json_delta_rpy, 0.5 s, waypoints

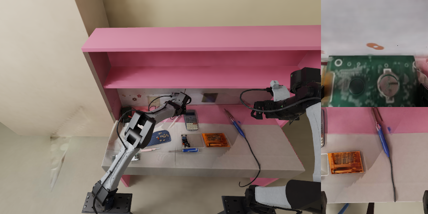R 279 -355 306, 46 1 -89, -2 -100 -2, 98. L 547 -1 29, 70 5 -71, 2 -100 -6, 94. Camera -118 50 801, 66 4 -75, 3 -100 -2

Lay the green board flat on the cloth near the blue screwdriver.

{"right": {"position": {"x": 0.1, "y": 0.0, "z": 0.2}}, "left": {"position": {"x": -36.9, "y": 3.4, "z": 31.2}, "rotation": {"roll": -0.9, "pitch": -3.3, "yaw": -0.6}, "grip": 0.93}}
